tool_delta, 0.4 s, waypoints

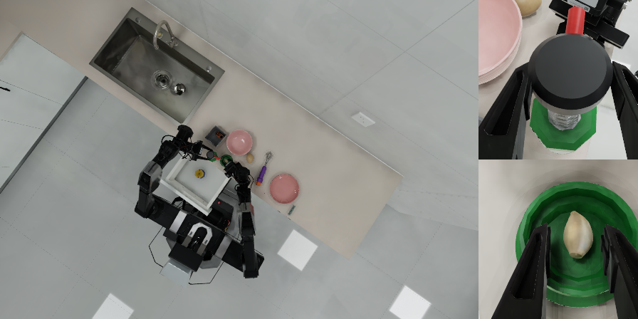R -73 1455 76, -56 50 66, 77 0 64, 27. L -152 1285 105, 85 45 -27, -30 -2 -95, 42. Camera 1478, 0 100 6, 100 0 0

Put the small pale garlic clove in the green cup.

R529500469496512501540 L500500500500500500458
